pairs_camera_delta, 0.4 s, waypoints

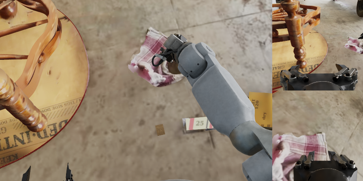R 101 -163 1309, -22 -28 93, 59 -80 -11, 38. L -227 197 996, -7 -59 81, 100 -8 2, 97. Camera 1246, 0 -33 -95

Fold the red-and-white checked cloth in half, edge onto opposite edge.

R: position x=-7 y=-2 z=+17 rotation rx=-0.6 ry=+0.6 rz=-1.2 grip=-2
